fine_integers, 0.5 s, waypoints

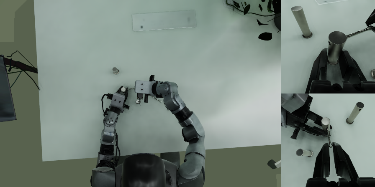R 313 27 68, 9 72 -69, 99 -13 -1, 7. L 315 83 20, 84 -34 -42, -38 -93 0, 19. Camera 235 13 1113, 5 0 -100, -3 -100 0
31319,2655,6829,-18700,-16427,-7923,670,31500,8321,2021,24400,-4804,15539,1915

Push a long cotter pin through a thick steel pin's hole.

31267,3357,6869,-18621,-16522,-7877,0,31490,8307,2026,24392,-4831,15522,0
